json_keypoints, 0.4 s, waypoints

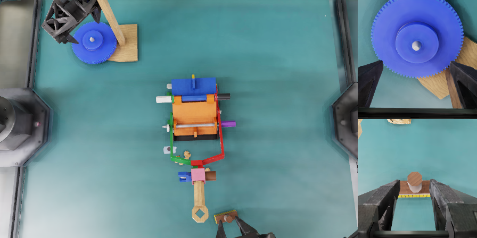R -230 -86 70, 69 17 -70, 25 -97 0, 31. L 241 263 88, 2 1 -100, 73 -68 0, 68. Camera -156 -7 792, 22 4 -97, 0 -100 -5
{"right": {"points": [-312.4, -106.2, 154.1, -236.0, -61.2, 69.4, -223.6, -110.2, 69.7]}, "left": {"points": [238.7, 261.8, 207.8, 273.0, 233.2, 88.1, 208.3, 293.0, 87.6]}}

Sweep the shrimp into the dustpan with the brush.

{"right": {"points": [-306.1, -104.5, 152.0, -230.2, -59.4, 66.9, -218.0, -107.9, 66.8]}, "left": {"points": [238.5, 261.9, 207.6, 272.9, 233.2, 87.9, 208.3, 293.1, 87.4]}}
